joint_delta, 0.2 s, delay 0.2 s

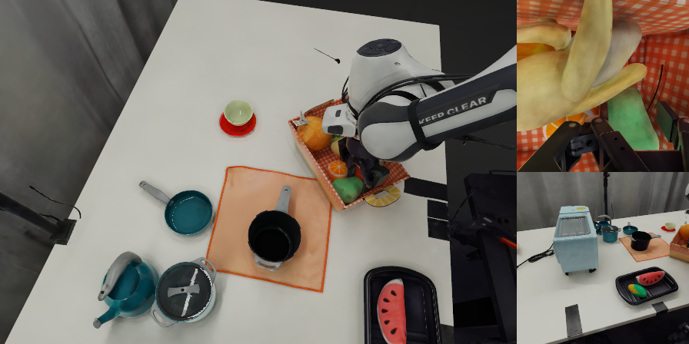R joints -21 33 -7 -115 18 133 -75, 482 -224 57, -14 24 -96, -53 80 28, 51. Camera 703 135 775, 3 -46 -89, -100 -6 0

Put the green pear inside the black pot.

R488522514513521518480501
